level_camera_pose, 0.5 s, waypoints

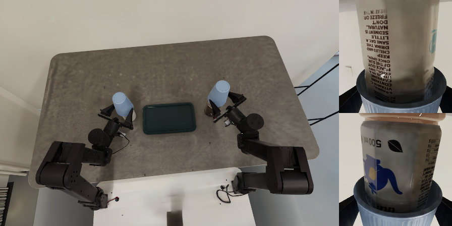R 200 694 362, -58 -1 81, -81 5 -58, 77. L -219 737 336, 39 1 92, -92 -2 39, 77. Camera 867, -1 92 38, 100 1 0
R550674340442499581419505442077 L445684334539501592408498539077

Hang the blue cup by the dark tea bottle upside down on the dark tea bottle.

R550681340443497582418506443037 L445684334539500592408498539037
